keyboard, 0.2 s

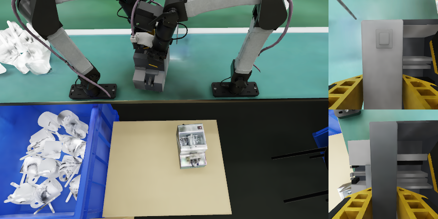R -38 552 507, -28 96 7, 18 -2 98, 25. L -52 547 604, 40 91 -6, -17 2 -98, 44. Camera 691, 0 89 46, 100 0 0

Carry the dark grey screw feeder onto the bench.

R> d1 f7 w1 x25 L> f8 w1 x44
